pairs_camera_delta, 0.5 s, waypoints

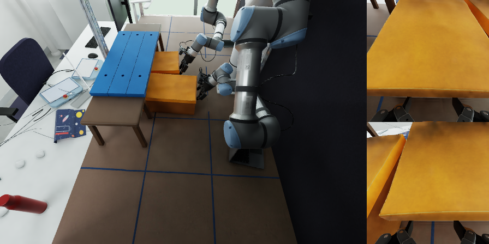R -31 -418 1395, -55 59 60, -3 -73 68, 87. L 96 -202 1243, -54 38 75, 8 -86 50, 88. Camera 1013, 1 -56 -83

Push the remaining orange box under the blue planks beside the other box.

R: position x=-36 y=+11 z=-6 rotation rx=-0.5 ry=+1.5 rz=+2.4 grip=-1 | L: position x=-43 y=-3 z=+2 rotation rx=+0.0 ry=-0.1 rz=+0.0
